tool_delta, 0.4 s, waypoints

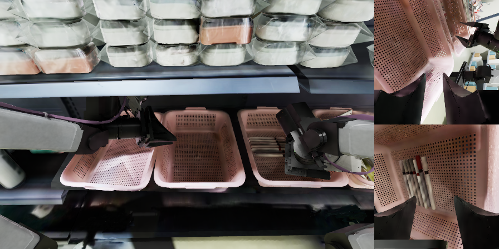R 317 458 369, 48 77 43, -17 56 -81, 60. L -53 388 388, 87 31 38, 45 -81 -37, 25. Camera 532, -1 65 76, 100 1 0

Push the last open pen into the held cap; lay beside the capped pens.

done
